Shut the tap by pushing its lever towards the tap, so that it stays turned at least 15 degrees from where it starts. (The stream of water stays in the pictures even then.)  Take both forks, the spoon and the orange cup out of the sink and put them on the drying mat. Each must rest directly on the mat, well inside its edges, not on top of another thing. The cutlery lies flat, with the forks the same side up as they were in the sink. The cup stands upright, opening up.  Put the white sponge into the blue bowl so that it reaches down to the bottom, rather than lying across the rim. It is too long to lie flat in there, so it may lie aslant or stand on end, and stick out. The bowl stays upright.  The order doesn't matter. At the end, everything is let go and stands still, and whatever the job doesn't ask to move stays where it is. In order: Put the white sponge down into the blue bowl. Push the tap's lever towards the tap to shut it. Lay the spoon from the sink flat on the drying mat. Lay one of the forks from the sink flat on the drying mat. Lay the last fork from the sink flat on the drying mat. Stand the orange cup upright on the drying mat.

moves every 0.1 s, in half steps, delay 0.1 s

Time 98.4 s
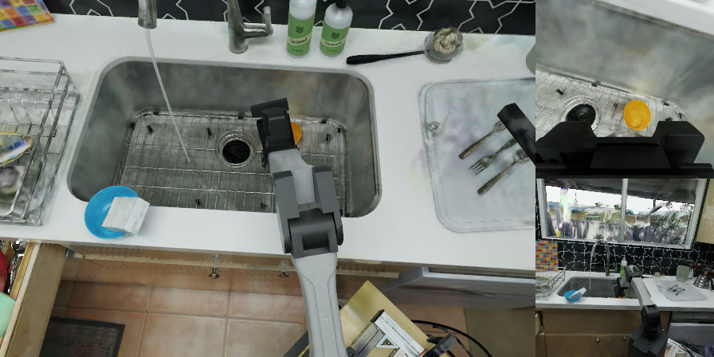C566 R510724382499568574597483517036

R506490514
R506492512
R506498506
R504506500
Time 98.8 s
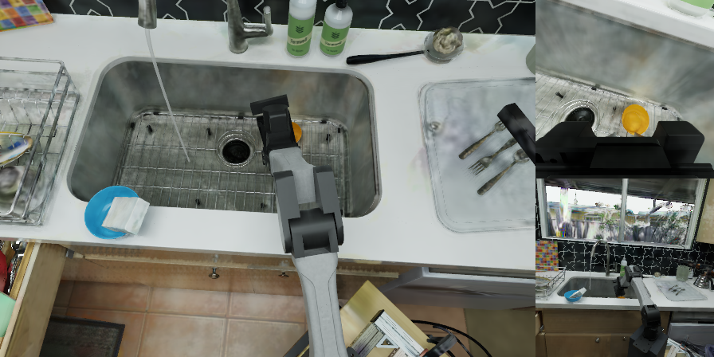C566 R511722385499566575597481517036

R500508496
R500506496
hold
hold
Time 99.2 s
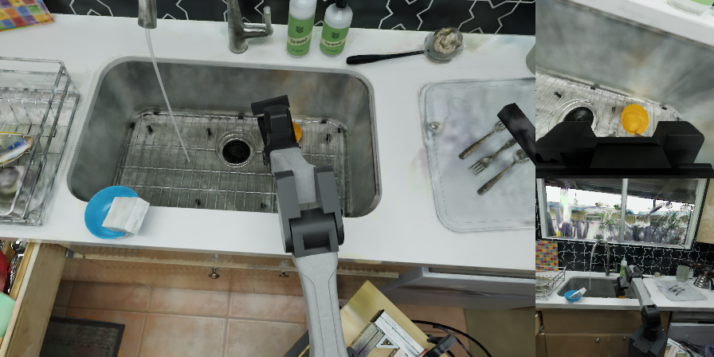C566 R511723384499566575597481517036

hold
R496508512502500500500
R494516526504500500500
R492528546508500502500
R490538552510500502500
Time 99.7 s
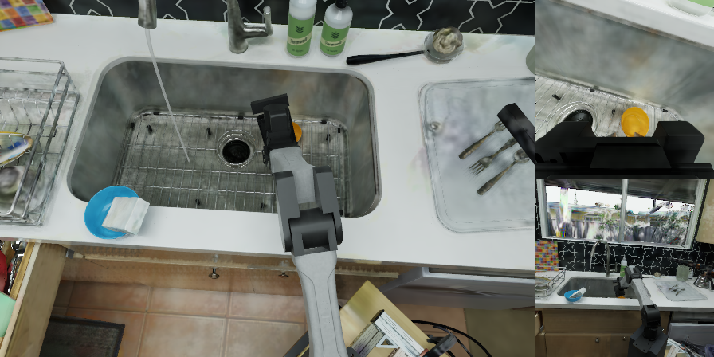C566 R510725389499564577597481517036

R492542542508500502500
R494542530506500502500
R496538518
R496534514
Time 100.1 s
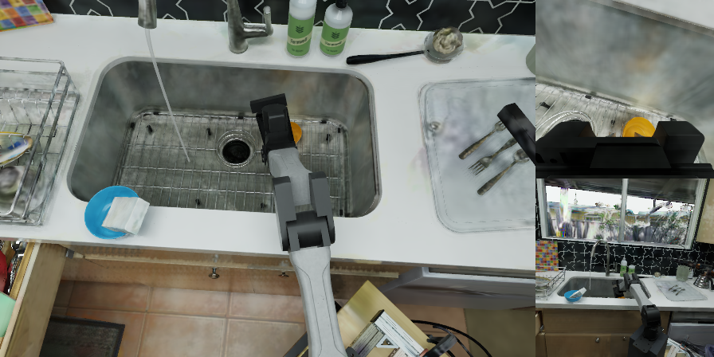C566 R509732395498560580597481516036

R496528510
R498526506
R498520500
R500514494
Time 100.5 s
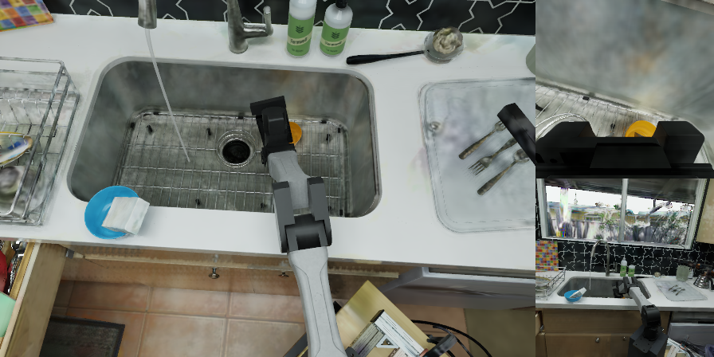C566 R509735397498558581597481516036

R500510492
R500508492
R500508492
R500508492
R500508492
R500508494
R500508492
R500508494
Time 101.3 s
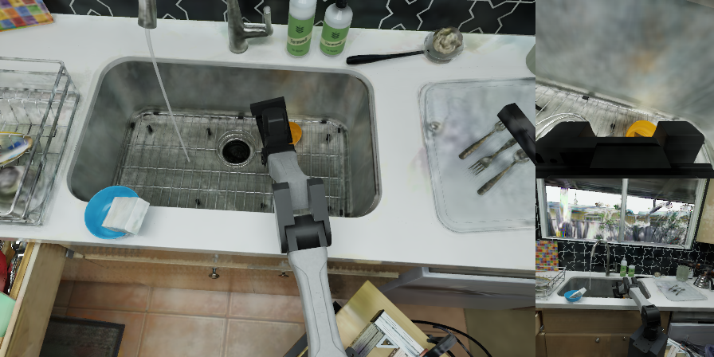C566 R509736397498559581597481516036

R500504496
hold
hold
hold
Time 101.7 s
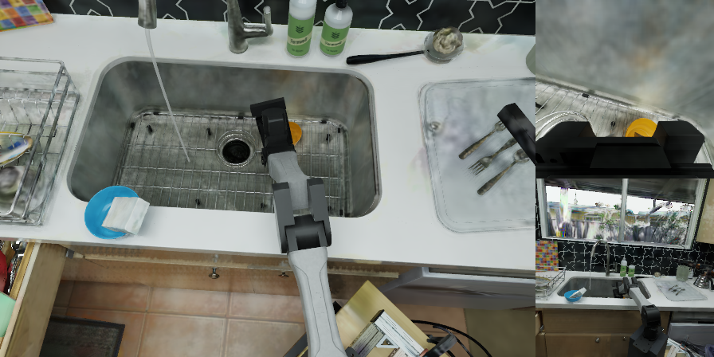C566 R509737396498560580597481516036

R498500502502500500464
R498500502502500500464
R498498502502500500478
hold
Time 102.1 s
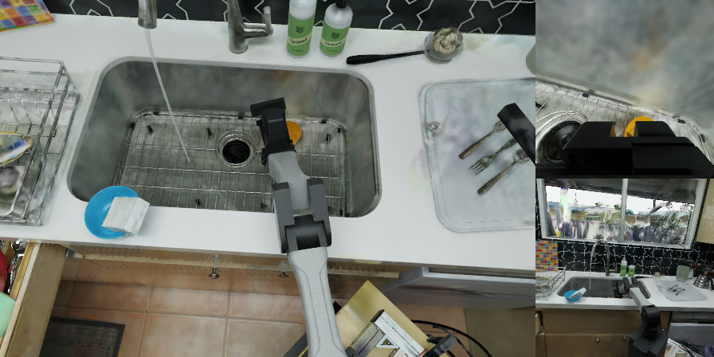C566 R509737396498560580597481516004

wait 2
R498476510506500500496
R496452520510500500496
R496408528514500502496
R494364536520500502496
R496326528522500502496
R496290524524500504496
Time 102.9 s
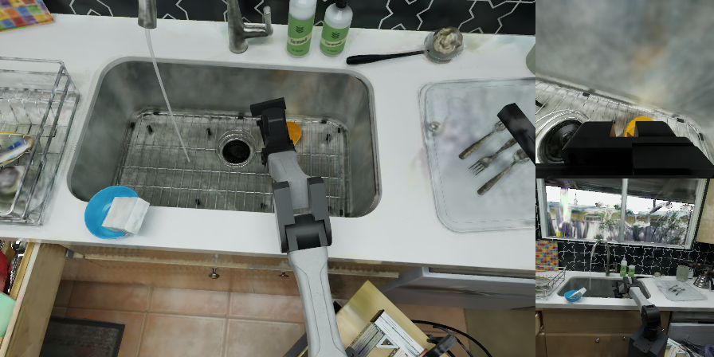C566 R509734395498561579597481516004

R508264518528504502496
R518256516532508500496
R552270506532520492496
R584288498530532486496
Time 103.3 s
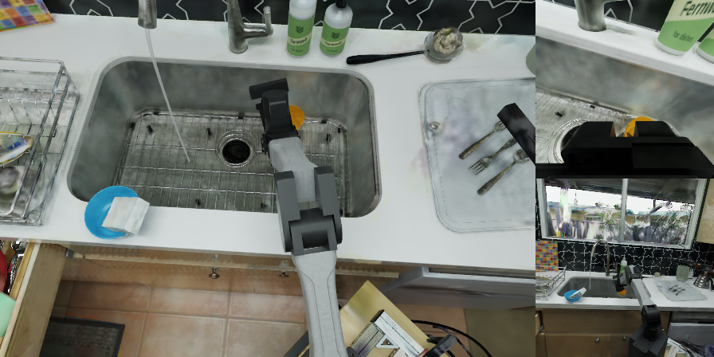C566 R510707394499555583597481514004

R616306493526542482496
R636314489524548478496
R642322493522548476496
R640328491518548474496
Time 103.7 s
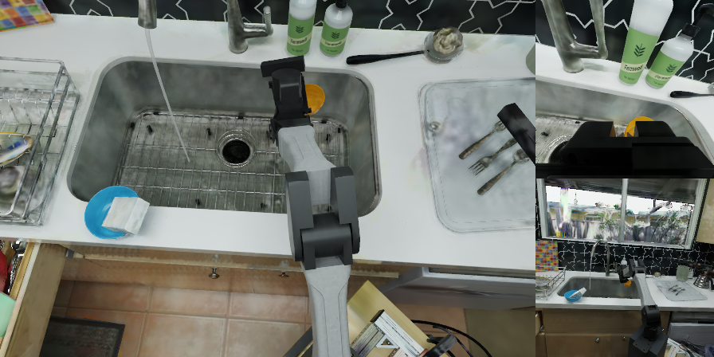C566 R525684395519546587596473493004

R622354499514540476496
R604372511514532478496
R576396516514522484496
R552428518510514488496
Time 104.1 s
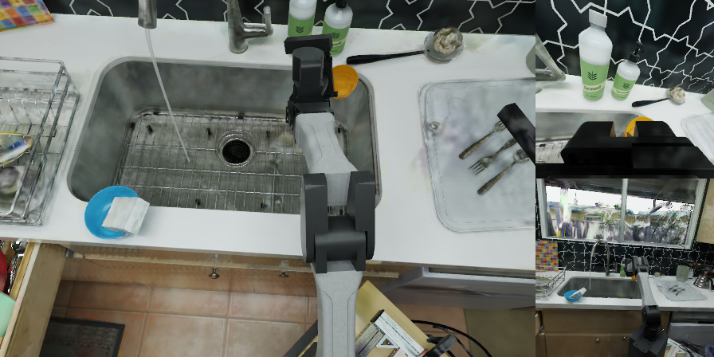C566 R541669398536536586591467476004

R532464508502510490496
R518492498496506492496
R514512490492504492496
R514516490490504494496
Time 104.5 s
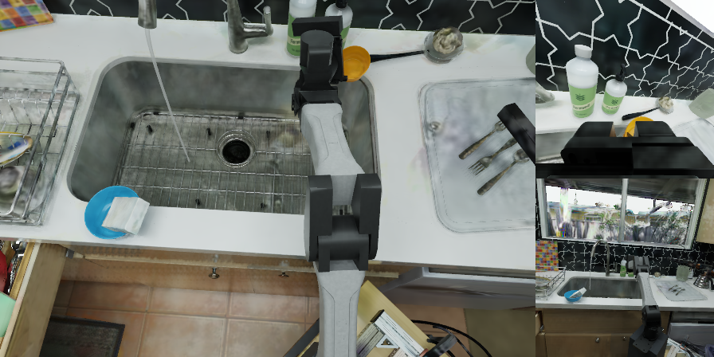C566 R543662400538532587590466473004

R514514490492504494496
R514514490492504494496
R512510492494504496496
R510506494496504498496
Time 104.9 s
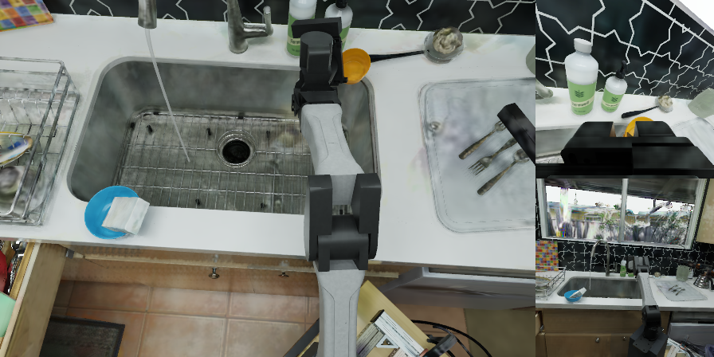C566 R544664399539533586589464473004

R508504496
R506502498
hold
hold
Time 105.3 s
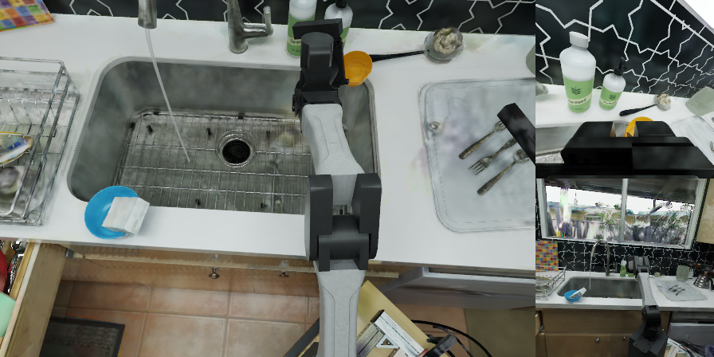C566 R545664398541534585589463472004

hold
R496498502
hold
R496498502
hold
R498496502
R498496502
R522498504
R548498506502502502496
R594500511502506504496
R630502513500508506496
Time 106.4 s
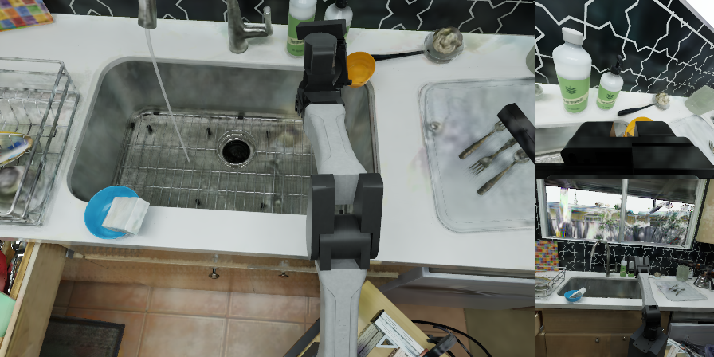C566 R550665399543534584588463470004

R654510505498508508496
R660518493496506510496
R650532481492502512496
R638540475490500512496
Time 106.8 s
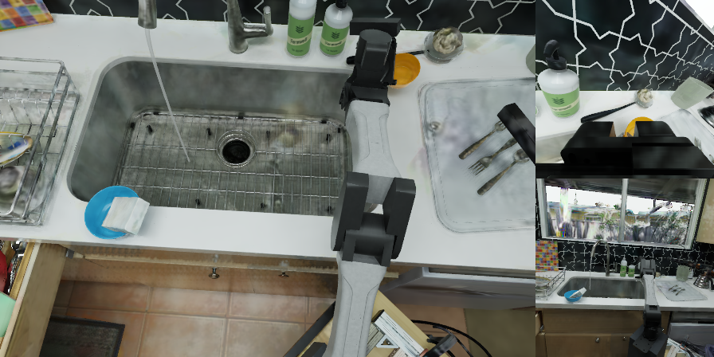C566 R580667398550536579585466461004

R628540465492498514496
R626538459492498514496
R620528453496498514496
R618520453498500514496
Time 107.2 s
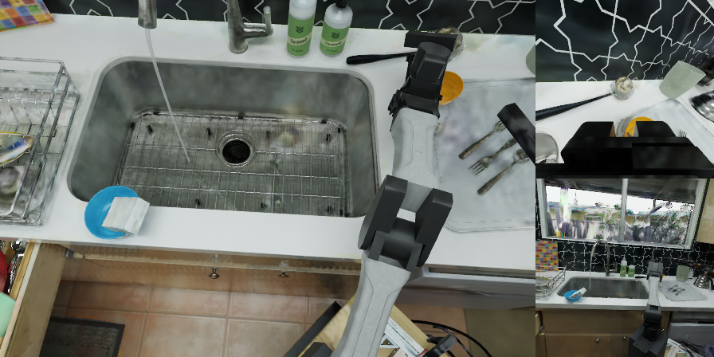C566 R605673390552542574585470457004

R580524456494498514496
R544528466492494514496
R500532478488492514496
R472534490486488514496
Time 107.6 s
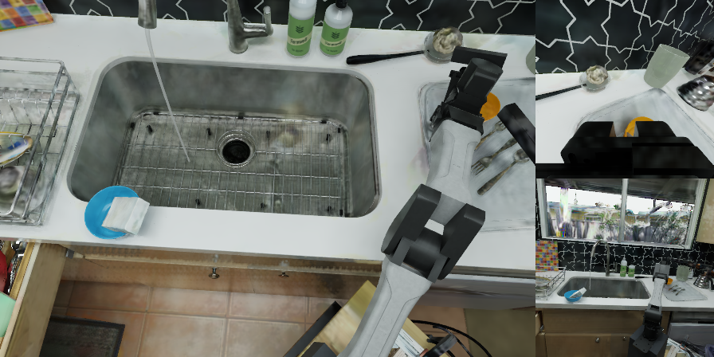C566 R621677380554547570584472454004

R466526500490488510496
R470516504494490508496
R474508508496492504496
R476506510498492504496
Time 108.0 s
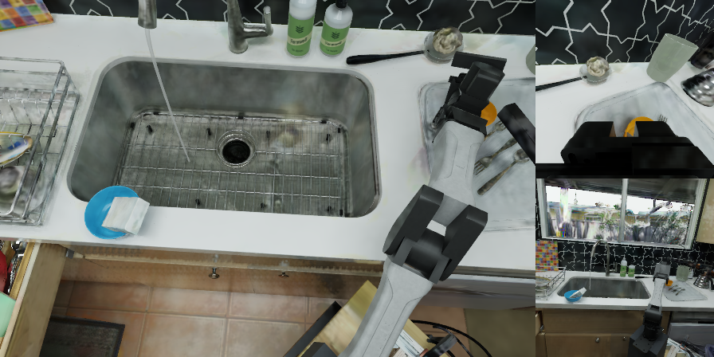C566 R619679379551552568586473456004

R478504512500492504496
R478500512500492502496
R482498512502492502496
R486498510
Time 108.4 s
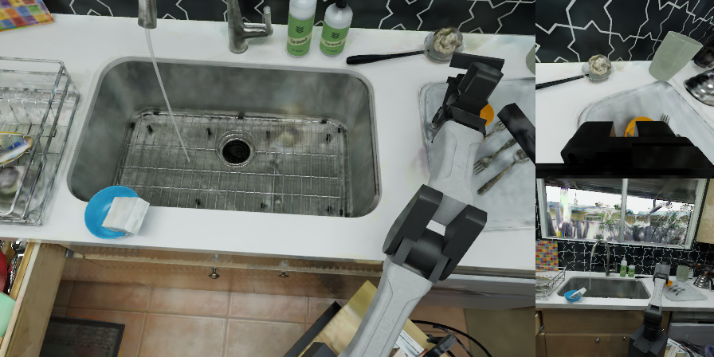C566 R617680379549553569587474458004

R494498506
hold
R504498498
R504498498
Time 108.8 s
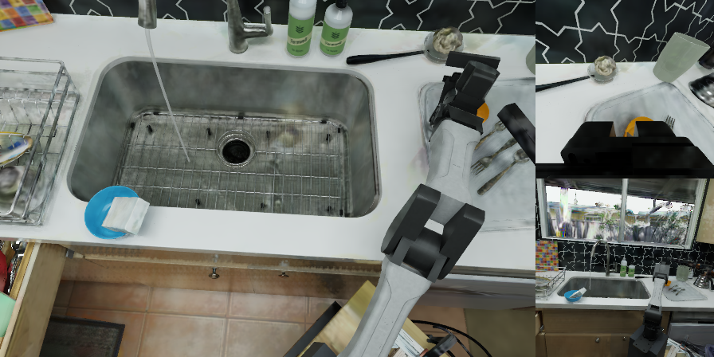C566 R616680380547553570588475460004

R504498498
R504498498
R504498498
R504498498
R504498498
hold
R502498500500502500540
R502498500500502500540
R502498500500502500534
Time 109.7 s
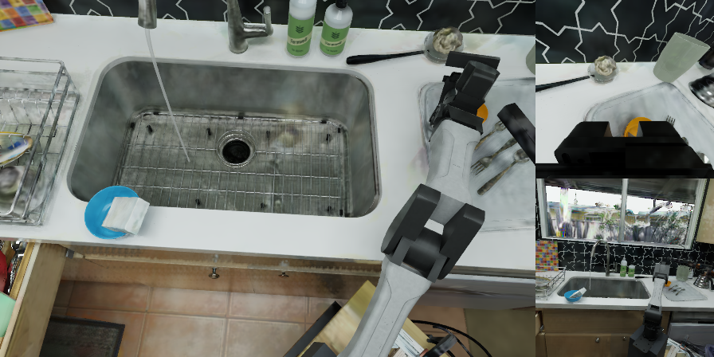C566 R616680380547553570588475460032

R502498500500500500512
hold
hold
hold
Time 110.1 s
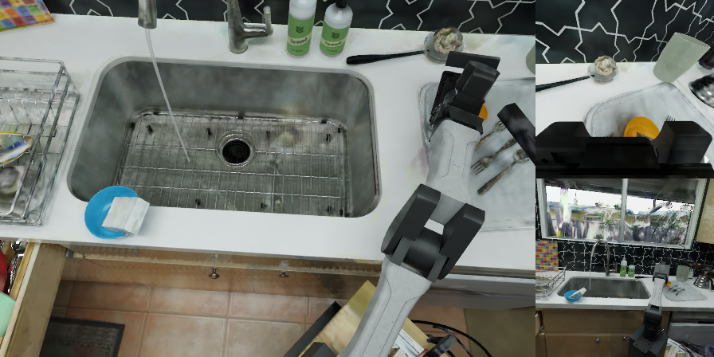C566 R616680380547553570588475460043

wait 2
R510464518514500492500
R518432534526500486500
R526402548540500480500
R530378558550500474500
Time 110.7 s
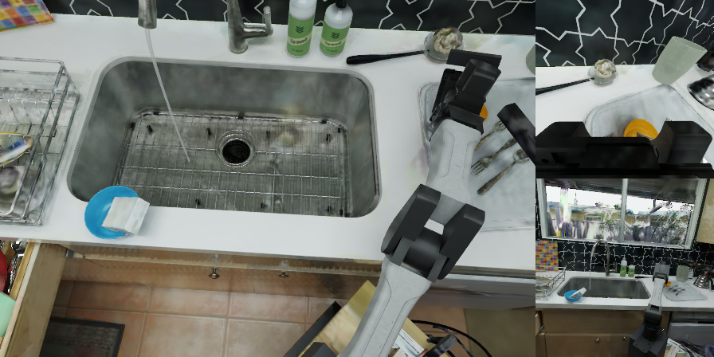C566 R617676383548548573587475459043

R498390554544498478531
R466410544532496484531
R418428520520504496518
R376428501514510504500
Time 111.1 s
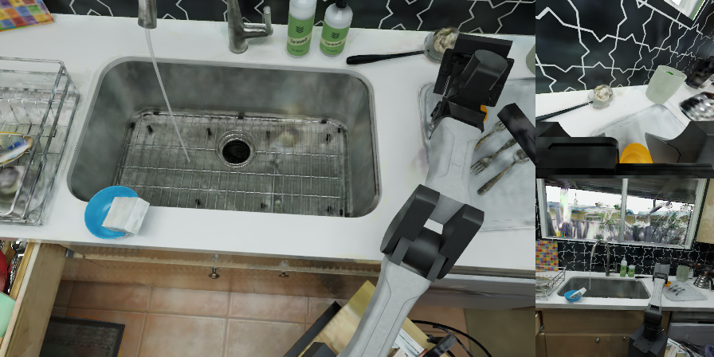C566 R616668388551534579586474456075

R356412463514530514500
R360384439522546518500
R385386403528566522500
R409408377526578528500
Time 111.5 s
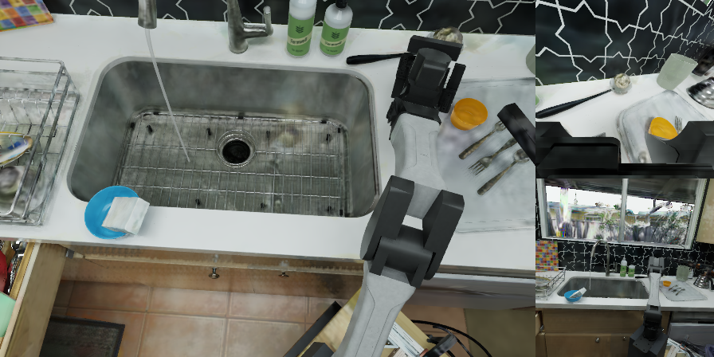C566 R589665382556542572583480448074

R435448372520578530500
R453482372514574530500
R471504390508560524500
R481510404504548520500
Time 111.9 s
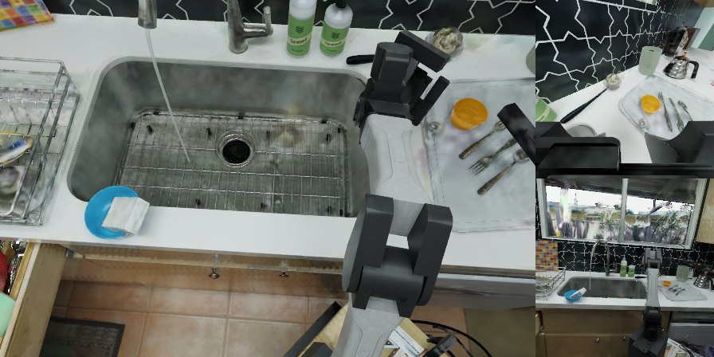C566 R579660368570545555564494423074

R490498432504534512500
R492482454504522506500
R492470470506514502500
R494466476506508500500
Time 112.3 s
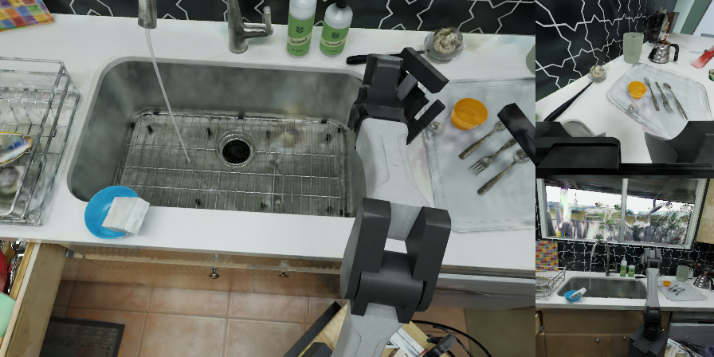C566 R578664362574550545554495416074

R494464480508506500500
R494462482508506500500
R496466486508504500500
R496478492
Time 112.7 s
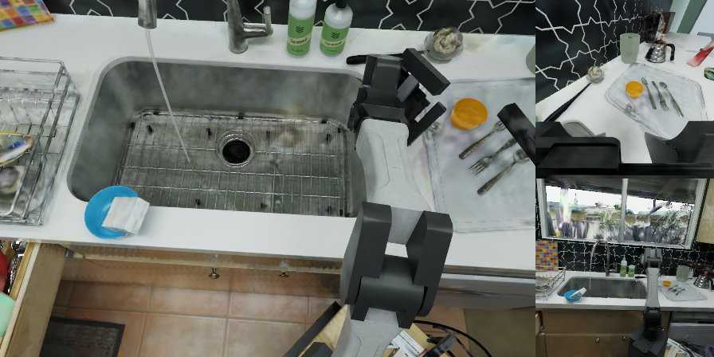C566 R578660360575548545553498415074

R498496494
R500512496
R500514500
R500510500
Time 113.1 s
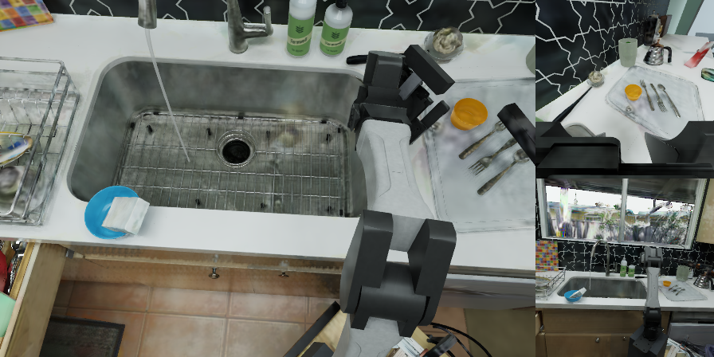C566 R578658359575548545552499415074

R500508502
R500506502
R500506502
R500506502
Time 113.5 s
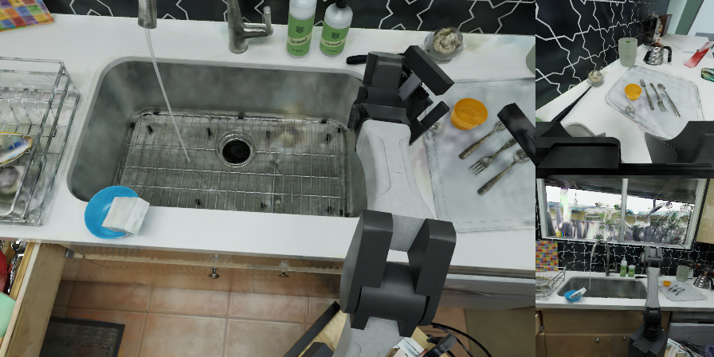C566 R578658359575548545552499415074

R500506502
R500506502
R500506502
R500506502
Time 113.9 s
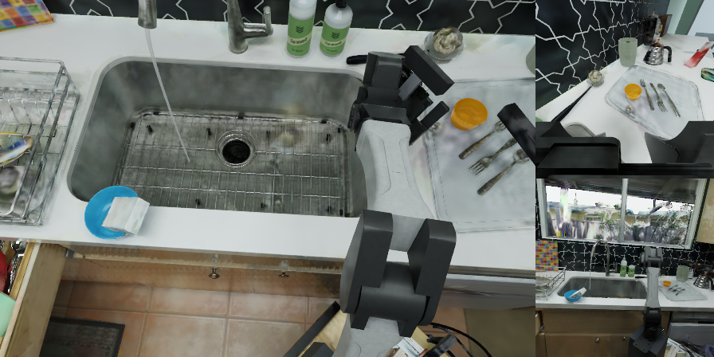C566 R578658359575548545552499415074

R500506502
R500506502
R500506502
R500506502
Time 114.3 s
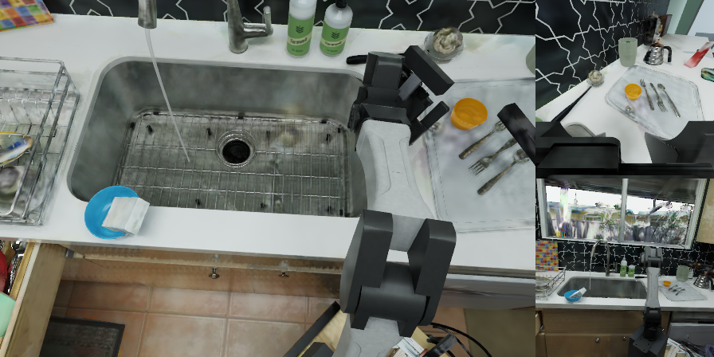C566 R578658359575548545552499415074

R500506502
R500506502
R500506502
R500506502
done
